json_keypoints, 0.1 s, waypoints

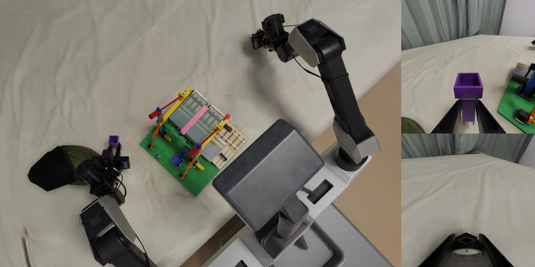R 517 -482 43, 67 -24 -70, -34 -94 0, 33. L 524 217 88, 63 -52 -58, -67 -74 -6, 19. Camera 207 104 1060, 15 -14 -98, -67 -74 0
{"right": {"points": [436.6, -452.7, 127.5, 525.8, -456.7, 43.0, 507.5, -507.0, 43.0]}, "left": {"points": [449.1, 280.3, 157.2, 511.4, 203.0, 87.1, 537.4, 231.7, 89.3]}}

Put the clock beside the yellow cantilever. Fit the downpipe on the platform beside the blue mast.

{"right": {"points": [419.7, -420.3, 148.2, 507.7, -441.4, 68.8, 500.9, -460.2, 68.8]}, "left": {"points": [438.0, 265.8, 170.6, 497.7, 193.0, 95.5, 512.5, 206.5, 96.9]}}
